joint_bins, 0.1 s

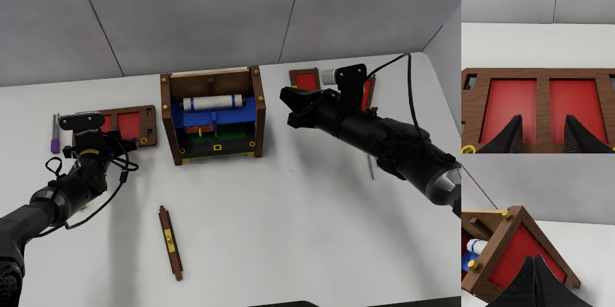R joints 10 106 -64 -75 -30 85, 477 -131 218, 70 60 -38, 43 -79 -44, 0. L joints -12 120 -63 -37 -17 27, 506 241 63, 76 2 -65, 3 -100 0, 31. Camera 156 6 760, 37 -4 -93, -9 -100 1

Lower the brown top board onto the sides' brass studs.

128 128 128 128 128 128 0 129 132 124 131 128 126 82
